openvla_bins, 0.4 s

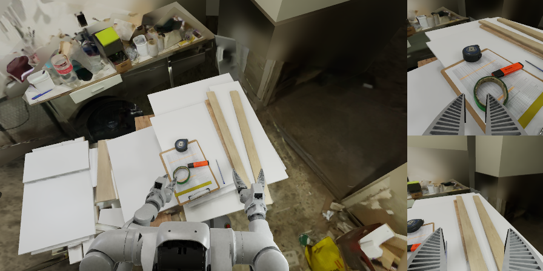R 200 163 1137, -1 -63 77, 100 1 3, 119. L -166 216 1261, 20 -34 92, 96 24 -12, 40. Camera 1257, 1 -51 -86

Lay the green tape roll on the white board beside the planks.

128 128 128 128 128 128 252 133 117 162 128 128 128 89
